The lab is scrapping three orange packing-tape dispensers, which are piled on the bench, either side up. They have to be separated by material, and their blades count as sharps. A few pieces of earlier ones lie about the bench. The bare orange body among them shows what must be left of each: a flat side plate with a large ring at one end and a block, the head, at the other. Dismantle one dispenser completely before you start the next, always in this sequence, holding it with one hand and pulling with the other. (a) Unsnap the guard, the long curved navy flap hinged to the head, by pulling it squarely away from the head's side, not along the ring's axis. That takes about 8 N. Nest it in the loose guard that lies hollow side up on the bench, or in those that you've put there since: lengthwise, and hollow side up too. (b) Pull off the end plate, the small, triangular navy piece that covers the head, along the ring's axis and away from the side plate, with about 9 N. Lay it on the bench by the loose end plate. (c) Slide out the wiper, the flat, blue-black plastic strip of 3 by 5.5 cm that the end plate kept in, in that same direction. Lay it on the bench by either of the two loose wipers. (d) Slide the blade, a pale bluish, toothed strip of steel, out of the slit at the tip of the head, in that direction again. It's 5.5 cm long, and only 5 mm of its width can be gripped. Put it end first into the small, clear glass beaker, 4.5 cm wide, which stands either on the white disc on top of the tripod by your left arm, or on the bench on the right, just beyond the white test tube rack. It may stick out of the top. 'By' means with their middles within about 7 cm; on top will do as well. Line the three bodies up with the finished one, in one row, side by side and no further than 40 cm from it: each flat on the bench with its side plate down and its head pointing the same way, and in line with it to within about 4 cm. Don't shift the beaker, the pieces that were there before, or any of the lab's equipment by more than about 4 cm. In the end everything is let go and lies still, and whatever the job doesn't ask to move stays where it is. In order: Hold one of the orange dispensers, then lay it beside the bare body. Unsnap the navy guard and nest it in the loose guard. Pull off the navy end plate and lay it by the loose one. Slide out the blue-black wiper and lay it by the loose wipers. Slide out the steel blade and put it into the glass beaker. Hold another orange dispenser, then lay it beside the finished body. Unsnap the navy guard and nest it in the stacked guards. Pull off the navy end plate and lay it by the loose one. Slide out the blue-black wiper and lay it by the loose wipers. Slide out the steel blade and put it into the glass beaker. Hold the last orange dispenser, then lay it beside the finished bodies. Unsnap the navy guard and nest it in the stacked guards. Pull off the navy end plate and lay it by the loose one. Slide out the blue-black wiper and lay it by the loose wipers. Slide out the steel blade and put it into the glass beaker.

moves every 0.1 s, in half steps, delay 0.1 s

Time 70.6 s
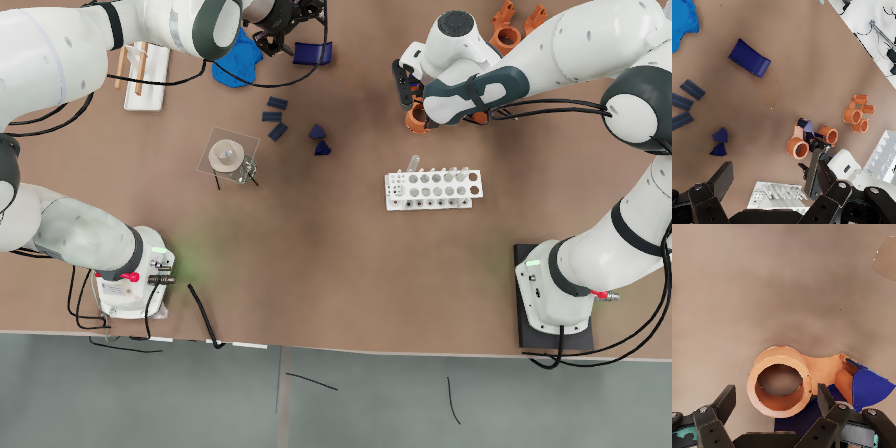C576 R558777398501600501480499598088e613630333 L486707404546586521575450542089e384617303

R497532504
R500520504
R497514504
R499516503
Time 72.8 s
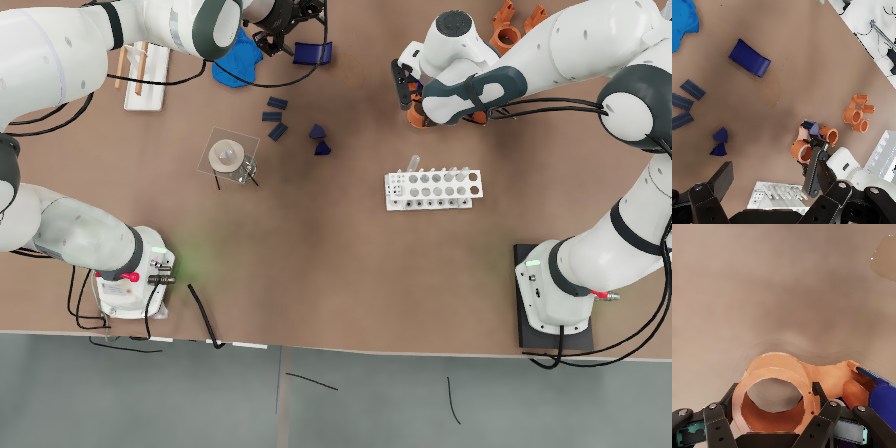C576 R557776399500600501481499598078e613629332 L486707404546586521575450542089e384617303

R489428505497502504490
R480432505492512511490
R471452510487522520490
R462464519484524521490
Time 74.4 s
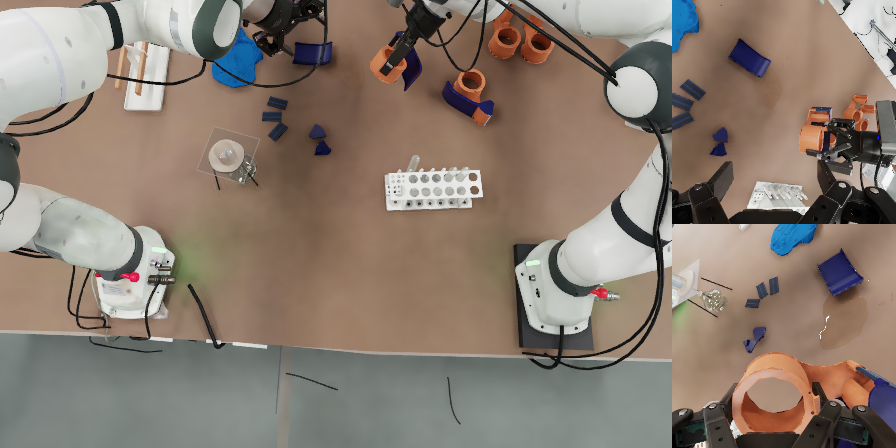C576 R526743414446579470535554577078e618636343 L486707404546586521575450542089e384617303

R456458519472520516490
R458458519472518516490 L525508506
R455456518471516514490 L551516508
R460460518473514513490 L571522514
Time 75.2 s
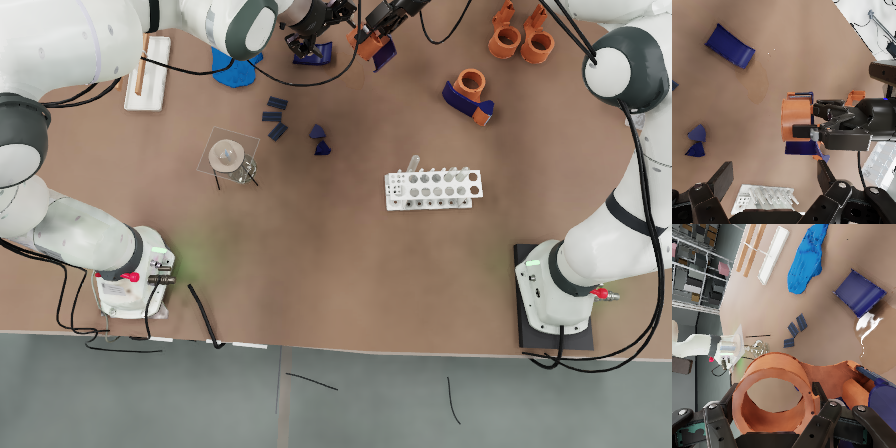C576 R512732421428557460539580545078e617646353 L504713407546586521575450542089e392621318

R471468514478508511490 L563522514
R484476508487504506490 L556534515
R494484501 L546542517
R498486496 L543546515
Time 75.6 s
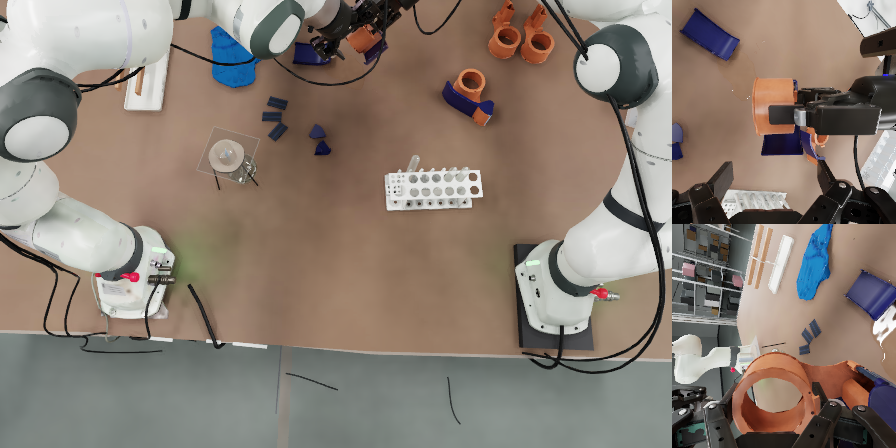C576 R509729423424550458537586535078e617649356 L515720409546587521576450542089e397626328

R500488496 L528526511
R501490497 L515520508
R501490497 L510520506
R499492498 L516528505
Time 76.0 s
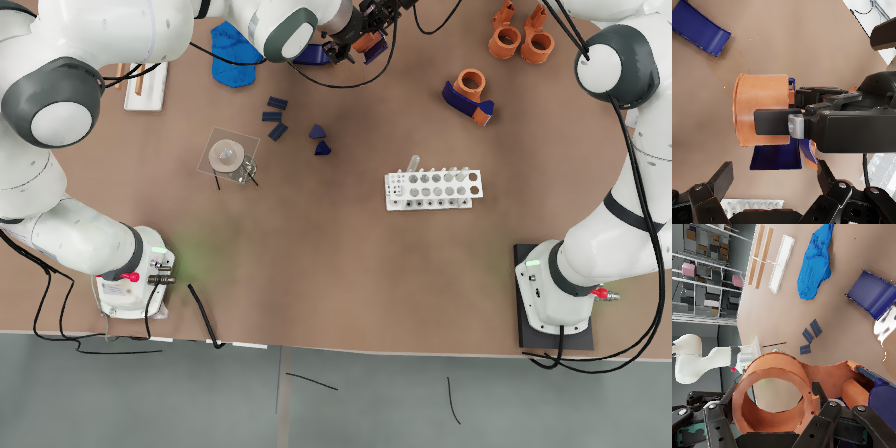C576 R509728422424550458537586536078e617649356 L520725411545587521576450542089e401629333

R499496498 L517524507
L510516506
L508512503
L508512503
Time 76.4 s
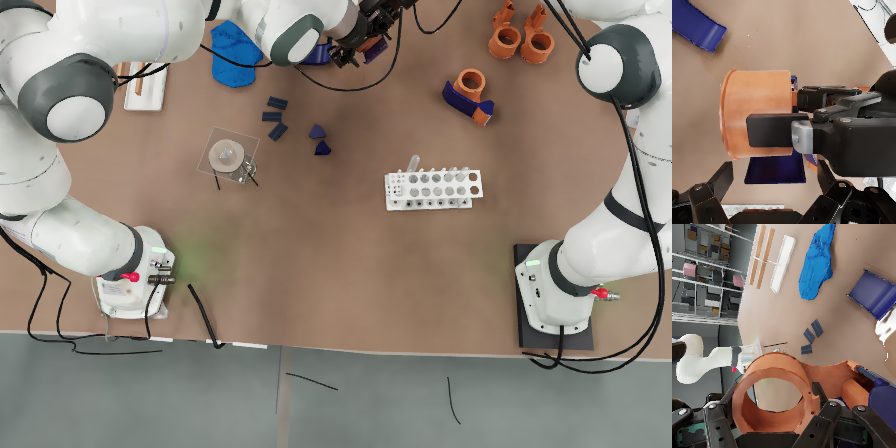C576 R509728422424550458537586536078e617648356 L522729412546587521575450542089e404632336

L507512505
L507512505
L506510504
L505506502
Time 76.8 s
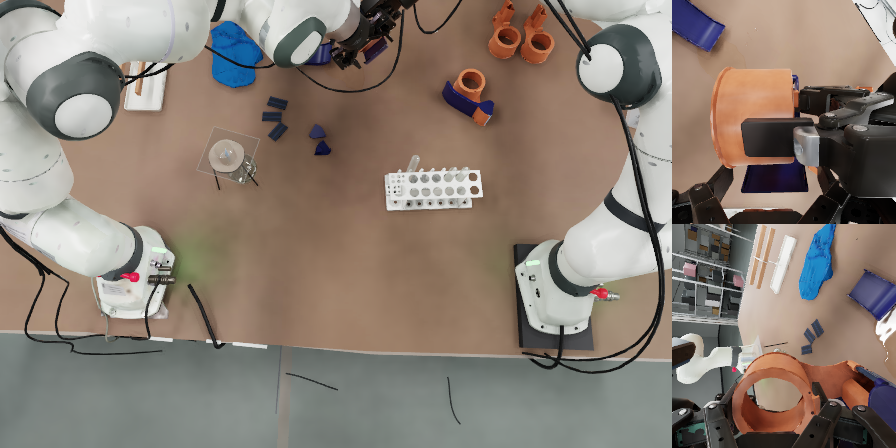C576 R509727422424550458537586536078e617648355 L523732413546586521575450542089e405633337

hold
hold
hold
hold
hold
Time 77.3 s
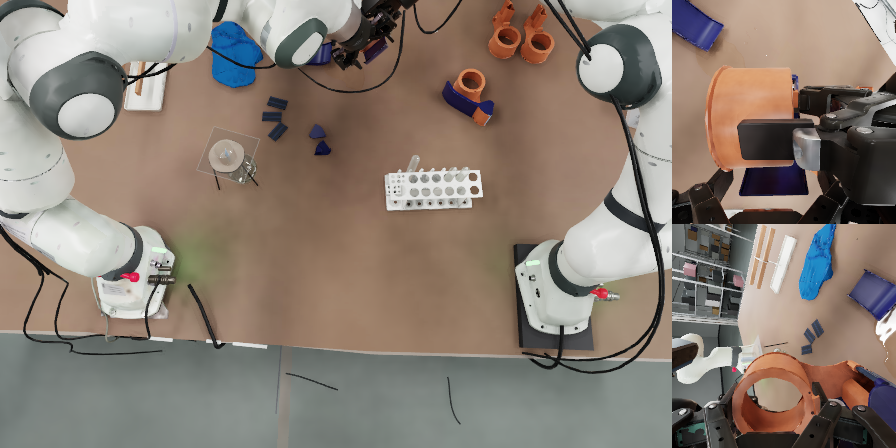C576 R509727422424550458537586536078e617648355 L524732413546586521575450542089e406634337

hold
hold
L502500495501500502500
L503500492
L503500492501500502460
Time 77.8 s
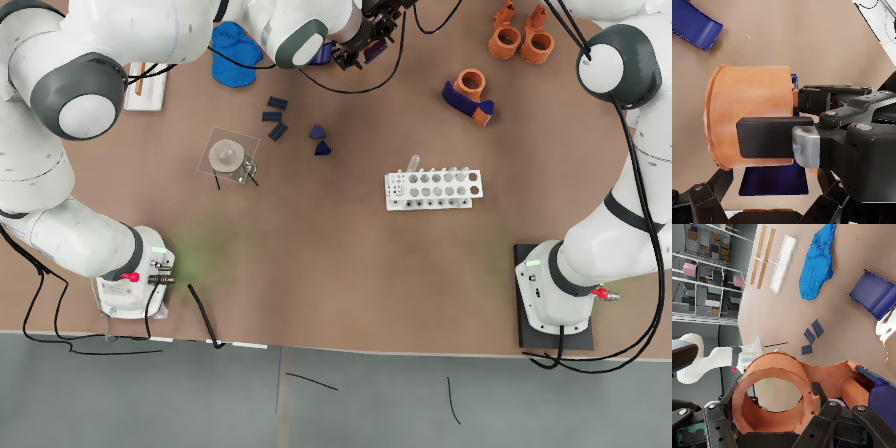C576 R509727422424550458537586536078e617648355 L525732412545587522576450542087e406633337

L497500499501500502460
L496502502501500502460
L497500499501500502460
L499500498500500500460
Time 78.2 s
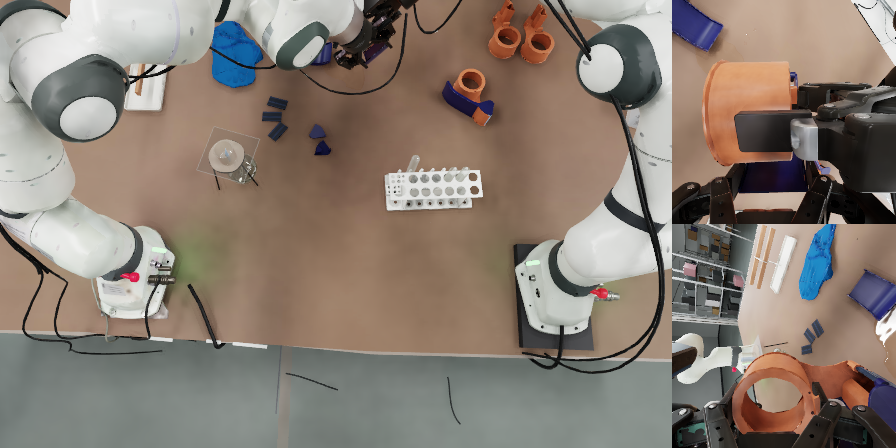C576 R509727422424550458537586536078e617648355 L524732412545587522576450542063e406633337

L500500500500500500460
L504506498506494504460
L507510496512490507460
L511514495521486512490
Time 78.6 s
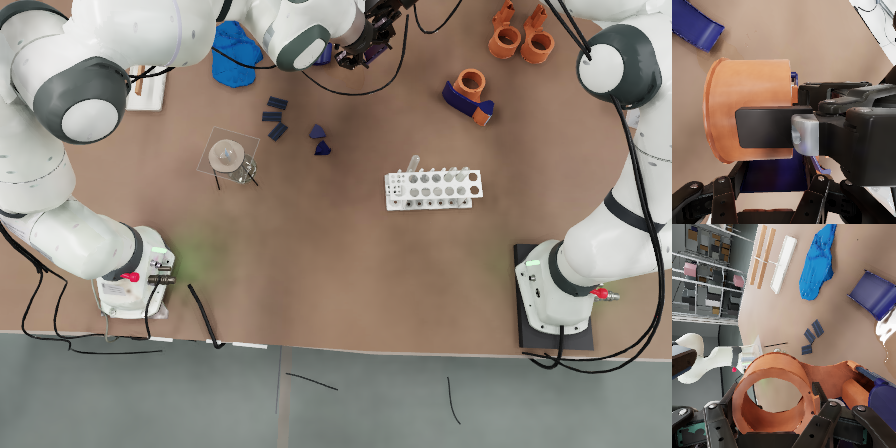C576 R509727422424550458536586536078e617648355 L525733412542587527576450542063e409634335

L512516496524484513490
L511514495521486512490
L513510494518490509490
R502500504 L514506484509494505490
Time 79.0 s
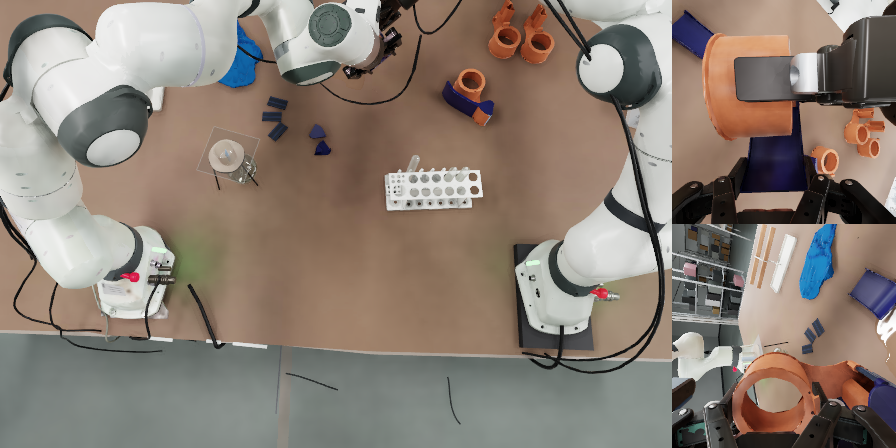C576 R509727422424550458537586535078e617648355 L527736410531584544576450542063e415634329

L517502476
R501502506 L517500471
R500502509 L515498477
R501502511 L514498475
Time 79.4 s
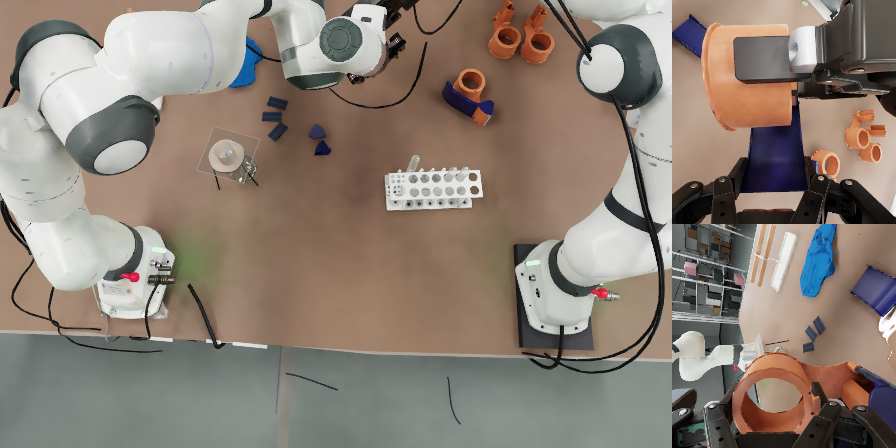C576 R509727421424549457536586535078e617648355 L529736408530584545576450542063e417634327

R502504508 L511498477
R498502492 L503500487
R496500497 L505500488
L506500486
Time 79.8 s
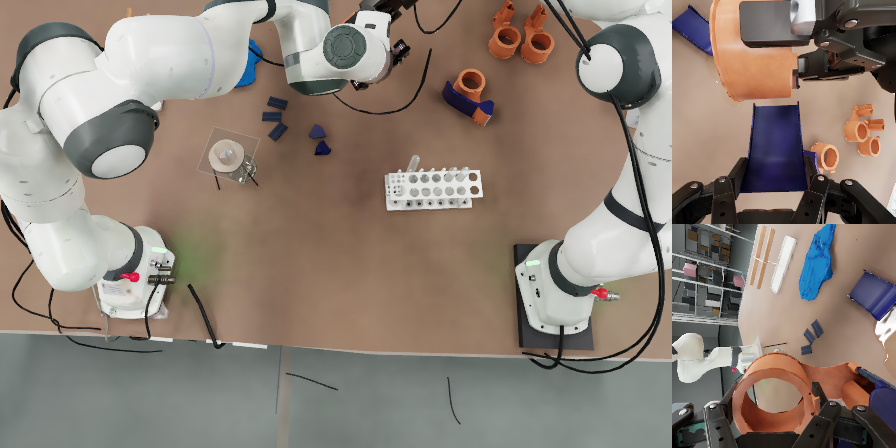C576 R509727422424550458536586536078e617648356 L531736403531584544576450542063e417634326

L505498491
hold
hold
hold
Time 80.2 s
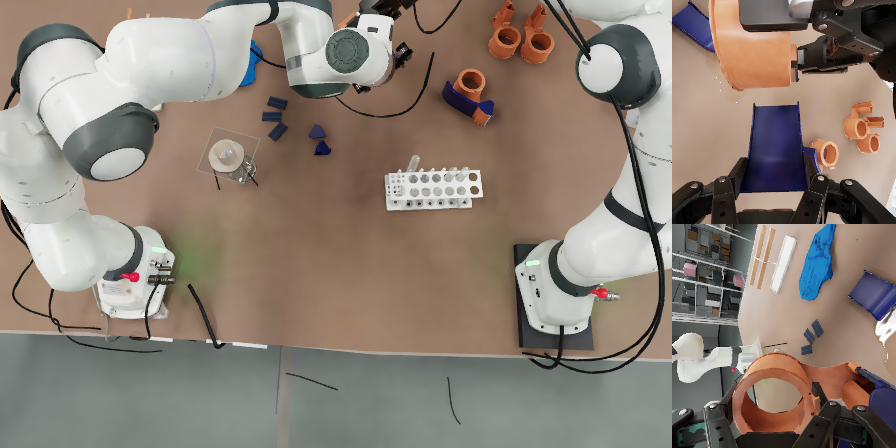C576 R509728422424550458537586536078e618648355 L531736403530584544576450542063e417634325

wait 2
R527488509
R553478516
R561478515511494499490
R545490505519488497490
R521502497524486495490 L478516486
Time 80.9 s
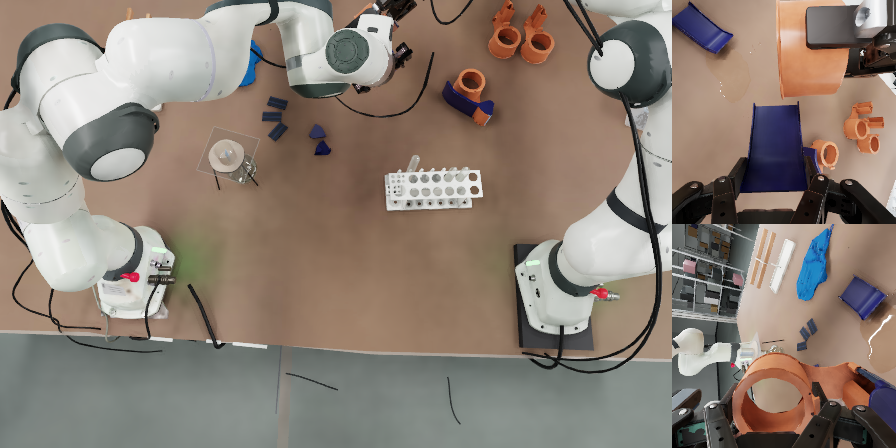C576 R519724425427554459535582545078e621645354 L531736403530584545576450542063e416633324

R520504499526486494490 L455532476
R518502500516492497490 L459528476
R514502497514492497490 L455516482
R513506500519490497490 L448514485500500500490
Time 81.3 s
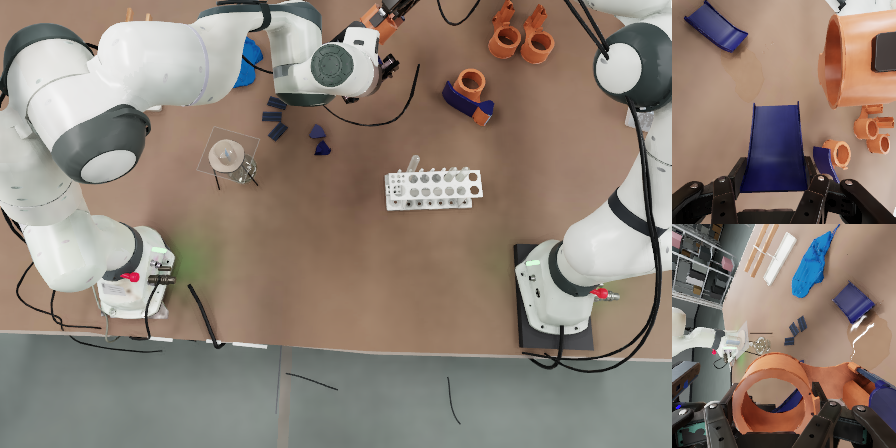C576 R523725425432562461533574559078e621642351 L522741399530584545576451542063e413631323

R515506499520490495490 L433524477497498499490
R515502495518488496490 L447494506491490500490
R516506497520486495490 L463464534485482501490
R515508499518488496490 L475452544482482504490
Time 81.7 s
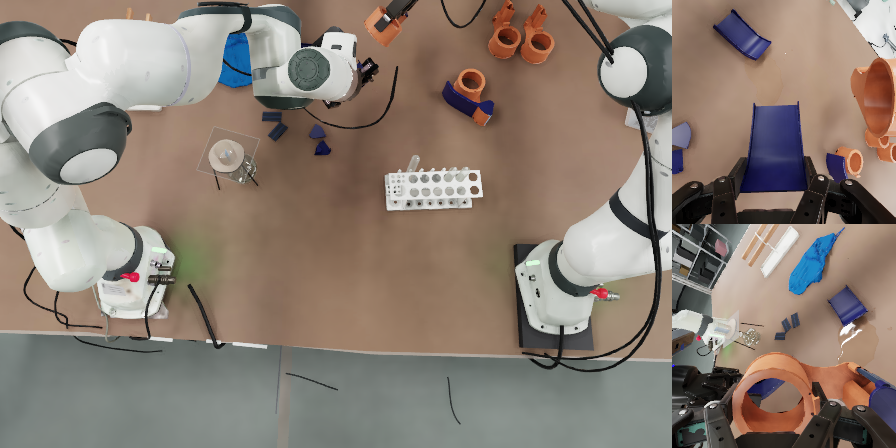C576 R525726424437568464530565570078e621639348 L512740401527587542572453551063e409628322

R514506497518488496490 L474470542482484504490
R515506495518486496490 L475484548482482504490
R516506497517488494490 L477486554484482503490
R513506496517486494490 L476492556485482505490
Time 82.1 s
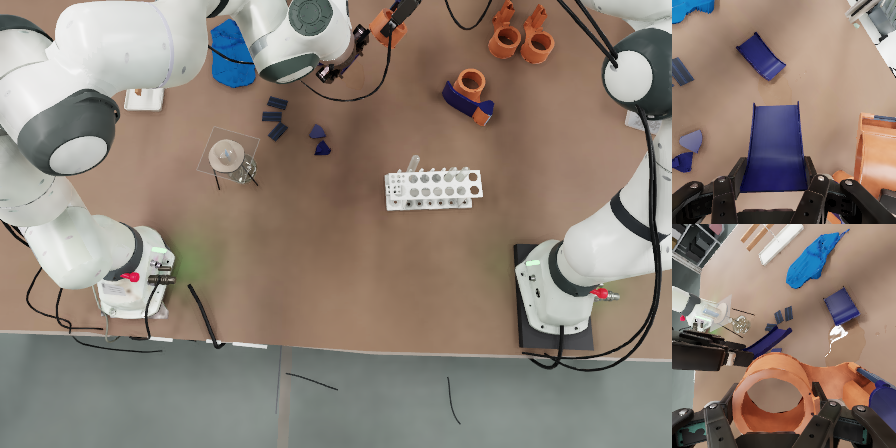C576 R528727424442575467525554580078e621637346 L506734411518592535565462566063e407628325

R515508495517484494490 L476500554485480505490
R514506497515486495490 L476504556487482504490
R515506499515486495490 L476502559487482504490
R516506497517486494490 L475504557485480505490
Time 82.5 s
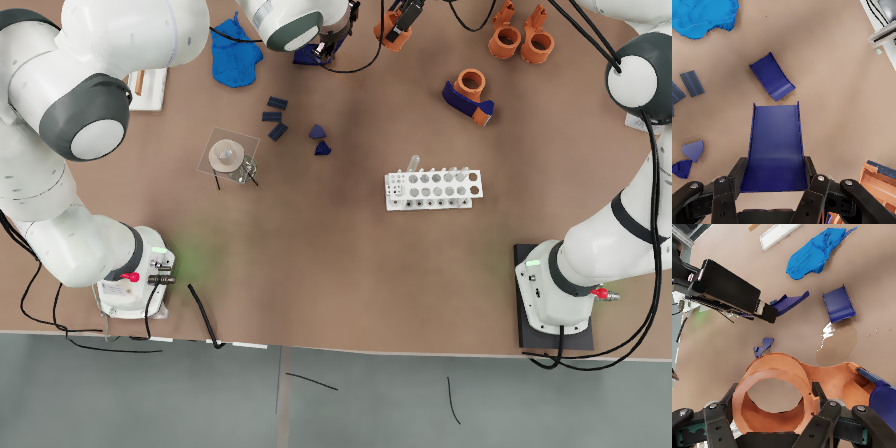C576 R531728423449581470517544588078e620635343 L500734423510595528556471578063e409632331

R515506495517486494490 L475504557487480504490
R515506495515484495490 L478518555487480506490
R516506497515484495490 L478530551487478506490
R515508499514486493490 L481532552487480506490
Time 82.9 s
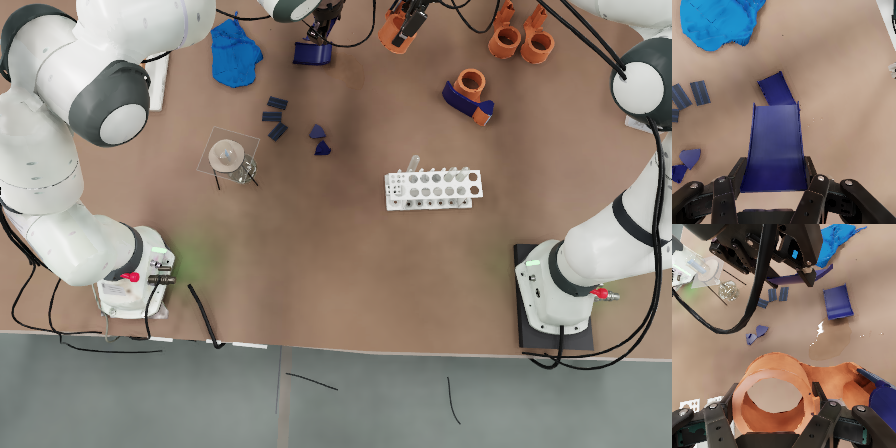C576 R535729422457586475508531595078e620633340 L493739436501598519542482589063e414640340

R513506496514484493490 L484540544487480506490
R514504493514482493490 L485548537488478508490
R514506497513484494490 L489552532491480509490
R517508498514484493490 L491556531491480509490
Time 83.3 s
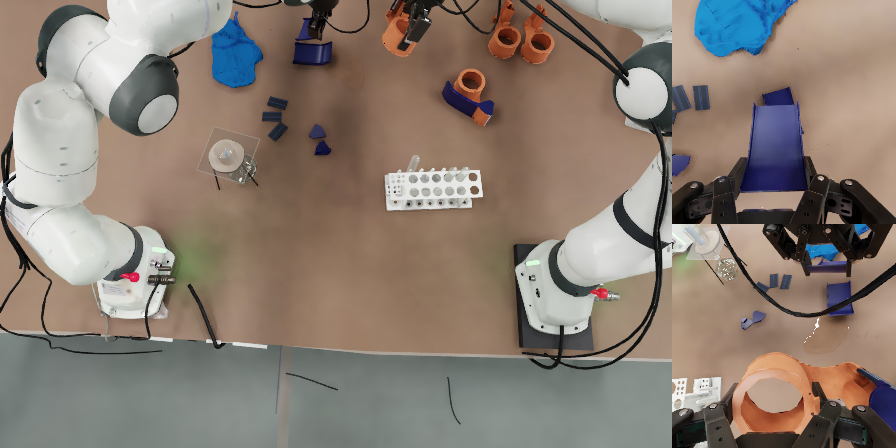C576 R537730421463590478498523597078e620631338 L490748443493599512530490595063e418650347

R516506497513482491490 L490558525488478508490
R516504497512484492490 L494558523490480507490
R516504497512484492490 L495562522492482506490
R517506498513482491490 L495562518495484507490
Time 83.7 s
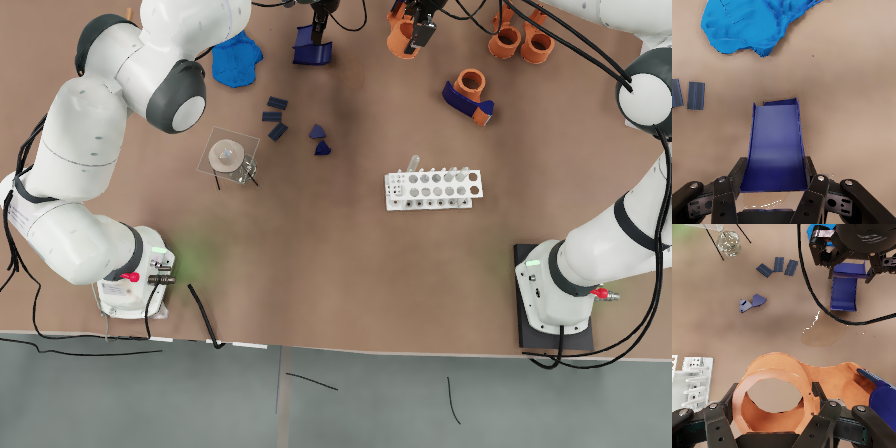C576 R541732421472594483485513598078e619630335 L487762448484599504514498599063e423666355

R513508496512482492490 L495558516494486505490
R515506495512480492490 L500556509496492502490
R521508498514476488490 L502550504
R514504497510486493490 L502530499
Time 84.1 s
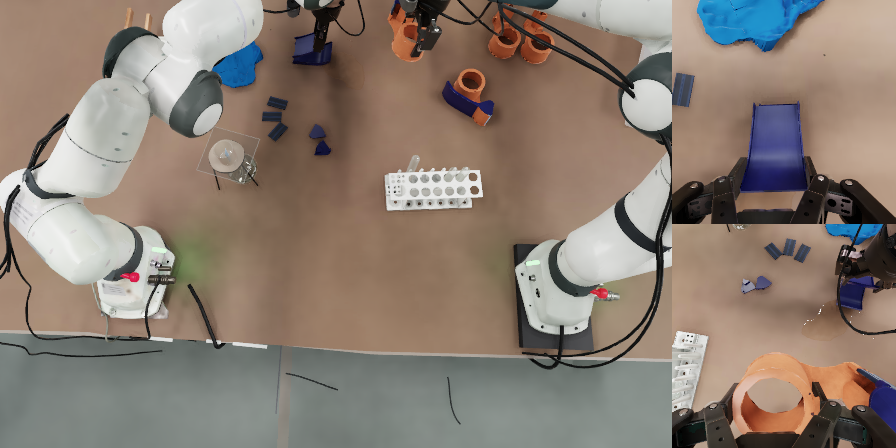C576 R544733420481597488471506596078e619629333 L487773449482598501509500600063e426676358

R511504495509484491490 L507526501
R521506498513476489490 L512526501
R516506497509484491490 L511522499
R511502495505488493490 L511522499
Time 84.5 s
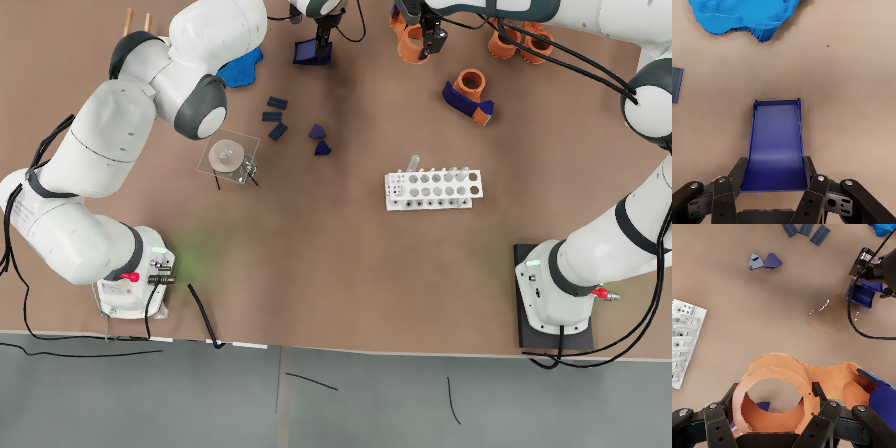C576 R546734419488599492460502591078e619628331 L488777449482598502509500600063e426680358

R515504499506484490490 L511516499
R514504497506484490490 L511522499
R505502497504490496490 L510520497
R509500500504492496490 L506516499
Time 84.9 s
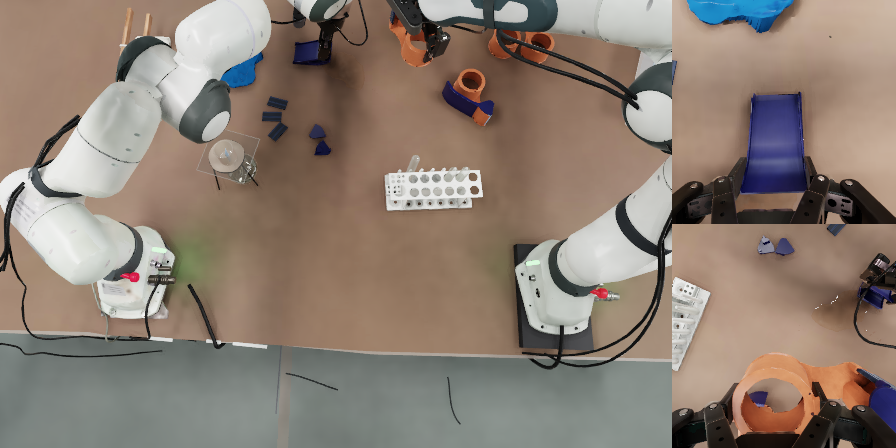C576 R548735418494600495451501587078e618627330 L490780449482598502509500600063e427683359

R511502499504490496490 L506516499
R510504497504488494490 L508520498
R510504497504488494490 L508522498
R509502500505490493490 L508520498
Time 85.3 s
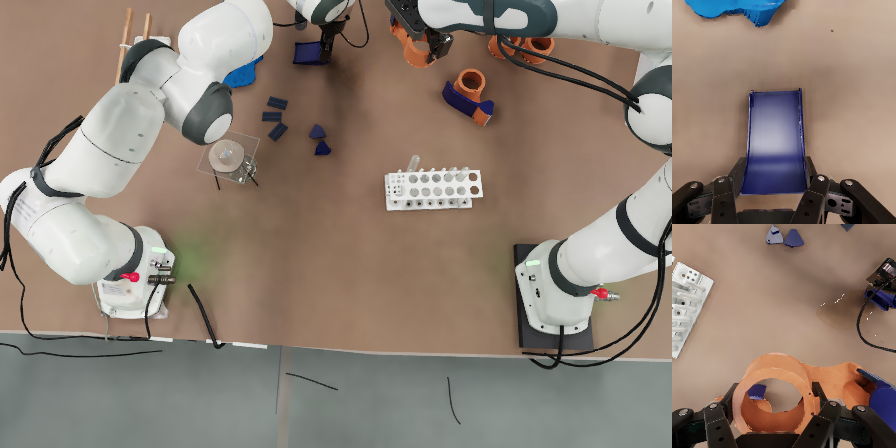C576 R550736418499600498444501583078e618627329 L490782449482598502509500600063e428685359

R505502497503494496490 L505514497
L504508498
L502506499
L502506499
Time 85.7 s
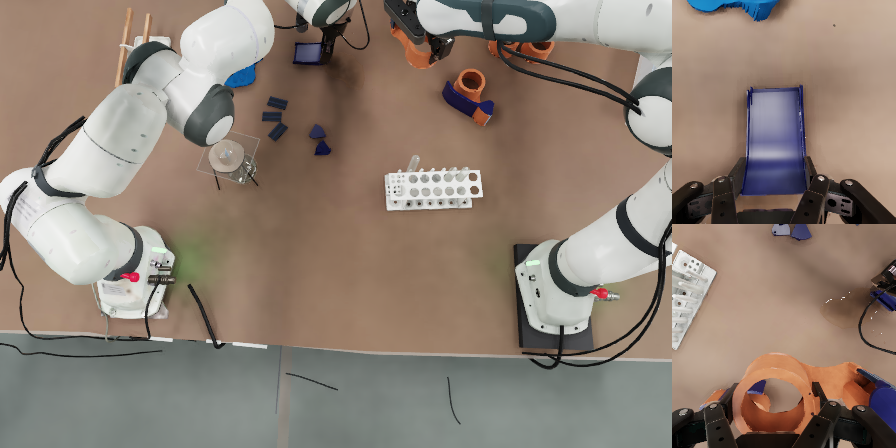C576 R551736418500600499443501582078e618626329 L491783449482598502509500600063e428686359

L502506499
L502506499
L504504498
L502504499
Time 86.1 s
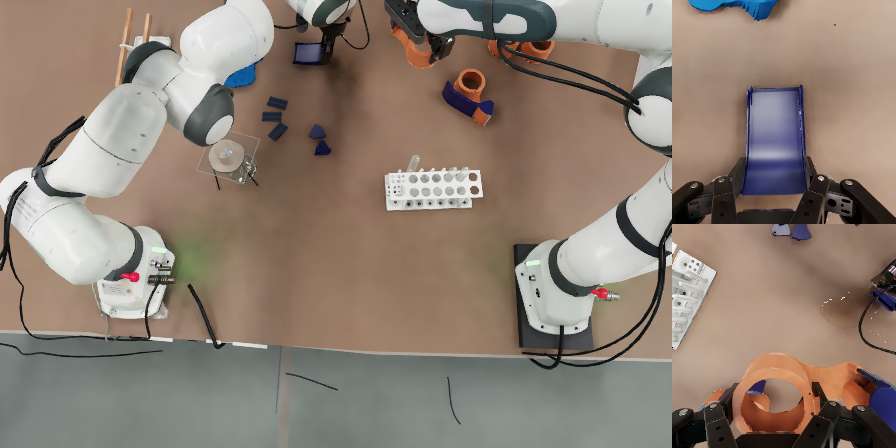C576 R551736418500600498443501582078e618626329 L491783449482598501509500600063e428687359

L502504499
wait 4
R491504495 L502500499500500500515
R481508489 L500500500500500500515
R474512484 L500500500500500500515
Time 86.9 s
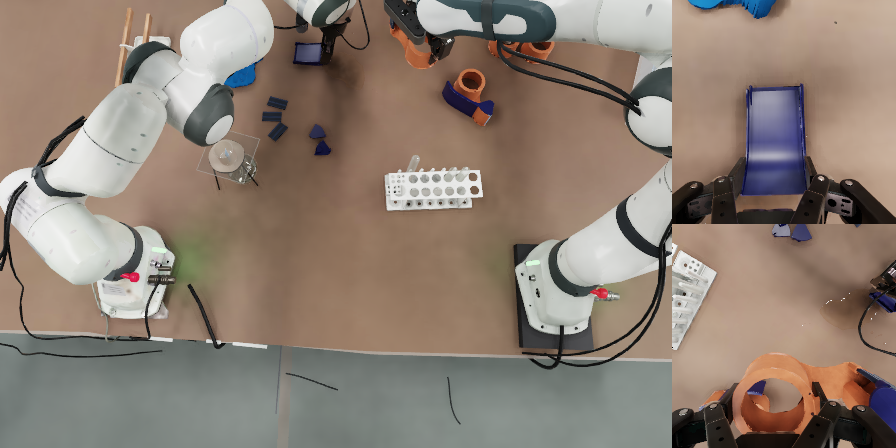C576 R548736416500600498443501582078e618626329 L491784449483599501509501600073e428687359

R475512486 L499496503500500500509
R476514487 L501460502
R472514485 L504434498
R479512488 L505444497
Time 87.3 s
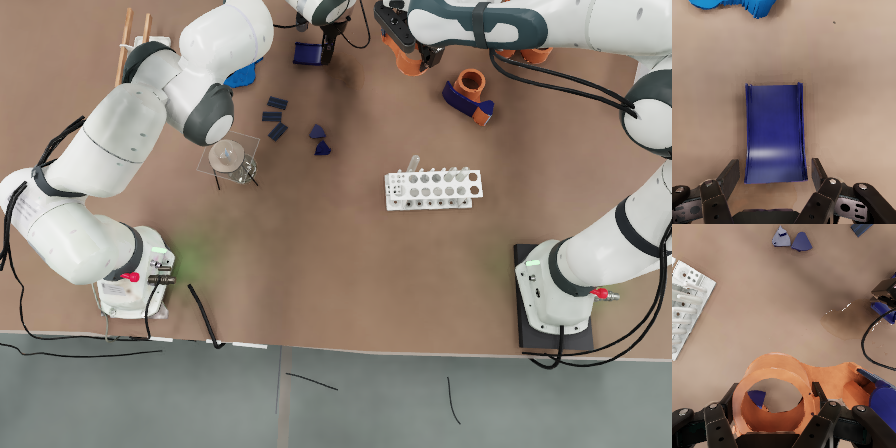C576 R543739413500600498443501582078e616627329 L492776449483599501509501600078e427683359

R479510490 L503452487498502496477
R479510490 L503454483500504491477
R476512487 L499442480499504489480
R471514486 L492442466497508481490
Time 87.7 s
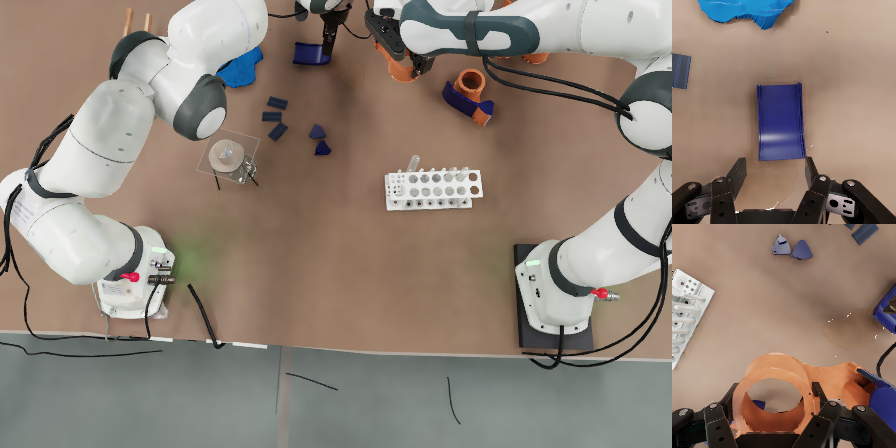C576 R539741410500600498443501582078e615628329 L493766446488599501511500599056e424671356

R468516485 L496460455496510469500
R462518481 L490458447498510461500
R463518480 L486448444499512462500
R466516481 L492452444500512464500
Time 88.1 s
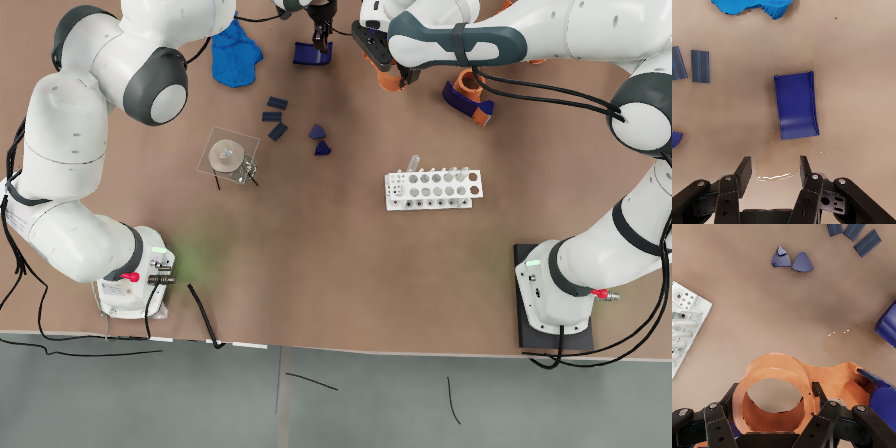C576 R532744406500600498443501582078e612629331 L492756437513599499519498598055e414650350

R463518480 L495456445500512464500
R461518479 L494454447500512464500
R462518481 L491450446500510464500
R464516482 L493450445502510463500
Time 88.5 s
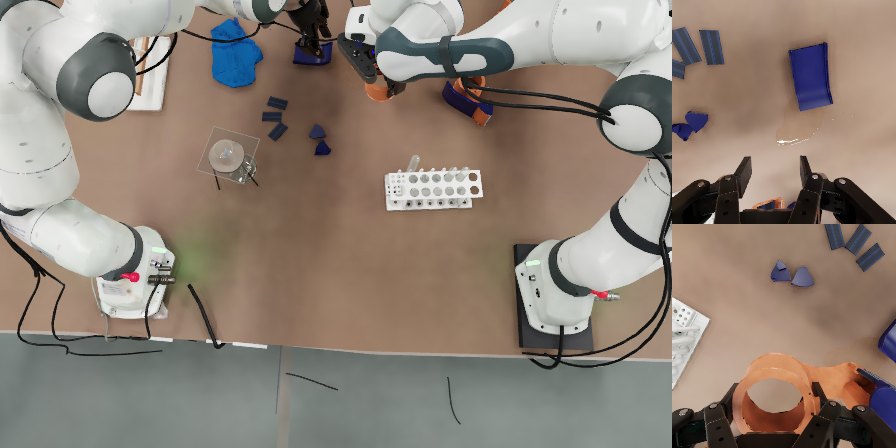C576 R525748401500600498443501582078e609631332 L492746427537593497526493596055e402636343

R464516482 L493452445504510462500
R463518480 L497454444504510462500
R464516482 L501460448503510465500
R477510489 L501476466503506479500
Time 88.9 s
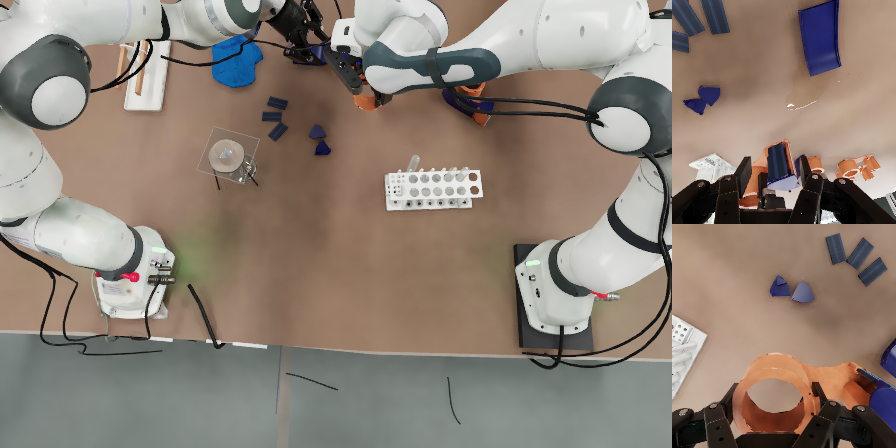C576 R518751396500600498443501582078e606633333 L492736416560580495530483594055e394628336

R487506495 L512506483503502492500
R490504498 L522524494
R487506495 L524528495
R487506497 L517520498
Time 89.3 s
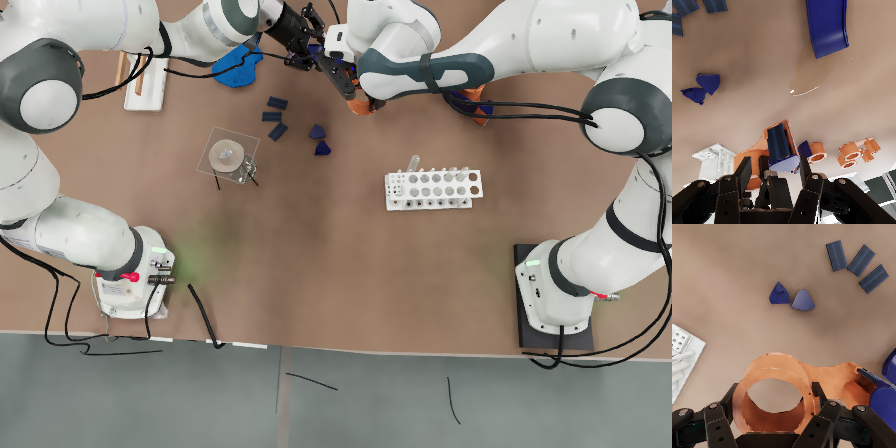C576 R515752395500600498443501582078e604634333 L495739413563578495530481593055e393628335

R493504499 L511512499
R493504499 L513510498
R492504497 L513512498
R492504497 L511510499
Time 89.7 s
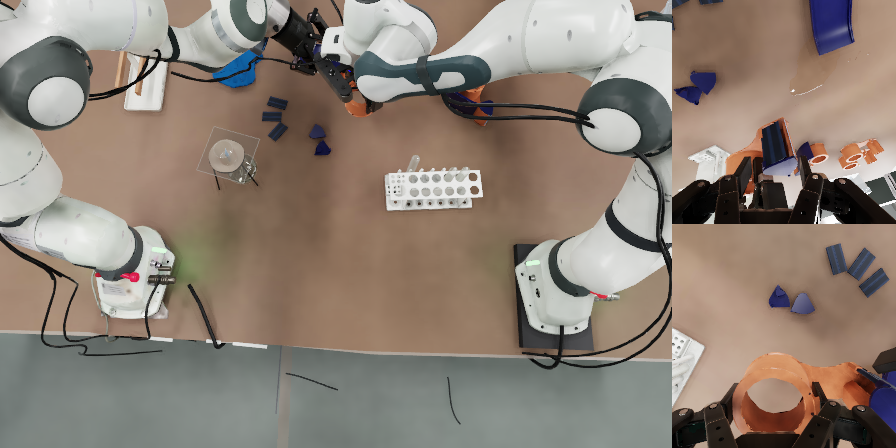C576 R514753394500600498443501582078e603635333 L498741412563578495530481593055e395629338

R494504501 L511510499
R494502501 L511510499
R496502500 L504506500
hold
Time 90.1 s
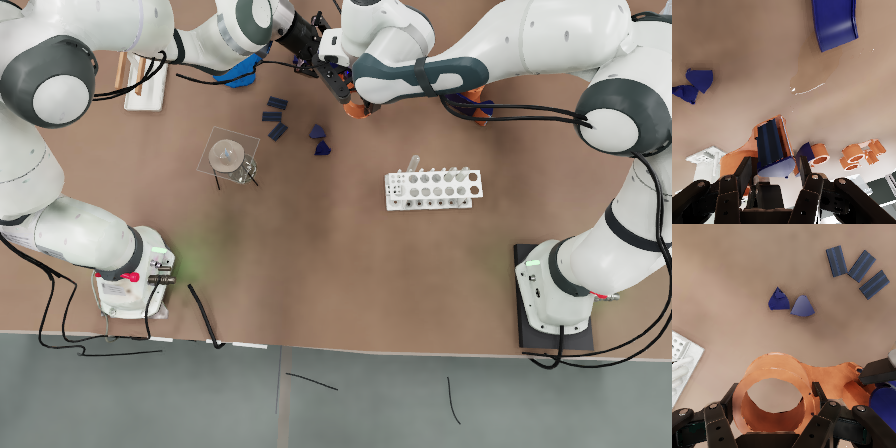C576 R513753393500600498443501582078e603635334 L499743412563578496530481593055e396630339

hold
hold
hold
hold
hold
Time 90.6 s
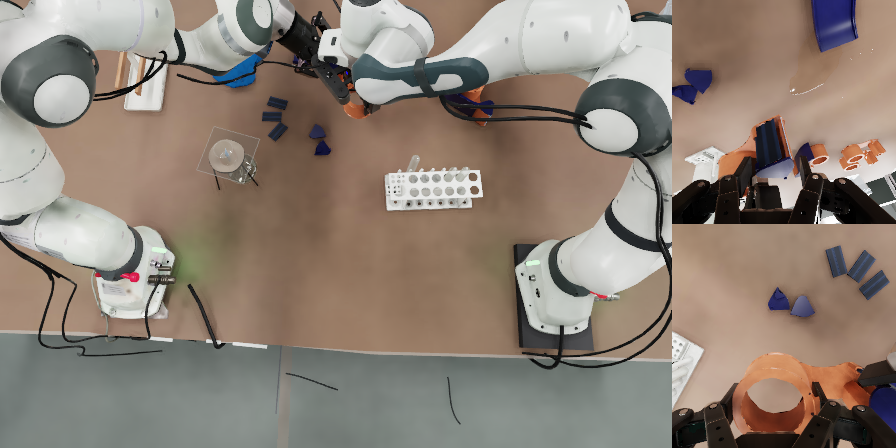C576 R513753393500600498443501582078e603635334 L499743412563578496530481593055e396630339

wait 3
L500502500
L502504499
L502504499500500500460
L503504501500500500460
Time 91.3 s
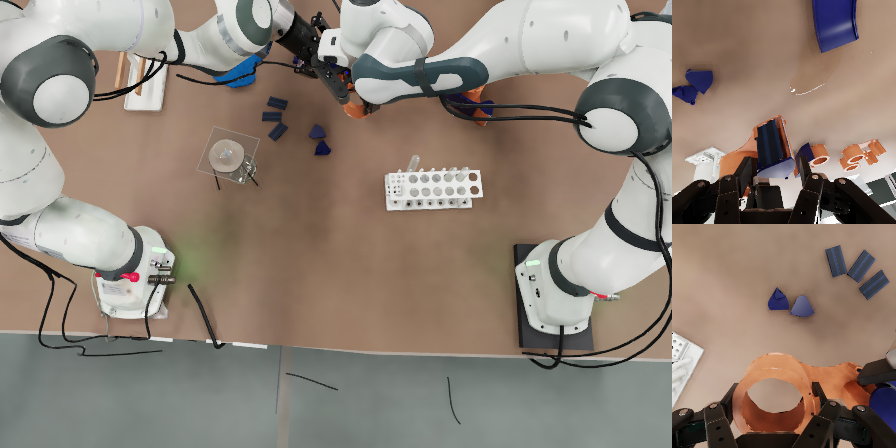C576 R513753394500600498443501582078e603635334 L499743412563578496530481593053e396630339

L503502501500498500460
L503502501500500500460
L503502501498498501460
L503502501498498501460
